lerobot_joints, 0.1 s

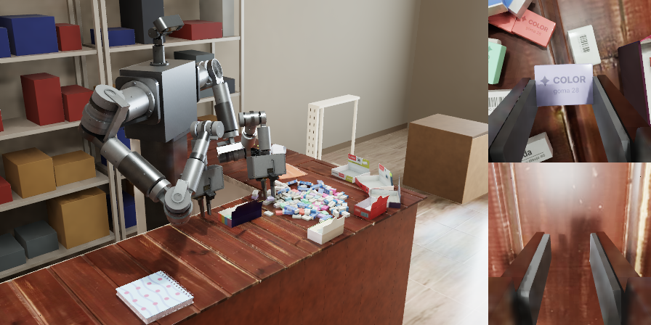R joints 149 -81 -142 -117 62 134 115, 257 -190 73, 12 -7 -99, -51 -86 0, 20. L joints -110 -104 147 -108 -8 112 -25, 416 54 63, 18 -25 -95, -64 -77 8, 27. Camera 934 -1681 858, -32 88 -34, 94 34 0
{"right_j1.pos": 149.1, "right_j2.pos": -81.4, "right_j3.pos": -141.6, "right_j4.pos": -116.8, "right_j5.pos": 62.3, "right_j6.pos": 134.2, "right_j7.pos": 115.2, "right_grip.pos": 25, "left_j1.pos": -109.6, "left_j2.pos": -104.0, "left_j3.pos": 147.2, "left_j4.pos": -108.3, "left_j5.pos": -8.2, "left_j6.pos": 112.1, "left_j7.pos": -24.9, "left_grip.pos": 34}

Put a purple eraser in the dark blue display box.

{"right_j1.pos": 149.1, "right_j2.pos": -81.4, "right_j3.pos": -141.6, "right_j4.pos": -116.8, "right_j5.pos": 62.3, "right_j6.pos": 134.2, "right_j7.pos": 115.2, "right_grip.pos": 23, "left_j1.pos": -110.0, "left_j2.pos": -104.6, "left_j3.pos": 147.3, "left_j4.pos": -108.4, "left_j5.pos": -8.7, "left_j6.pos": 112.4, "left_j7.pos": -26.6, "left_grip.pos": 29}
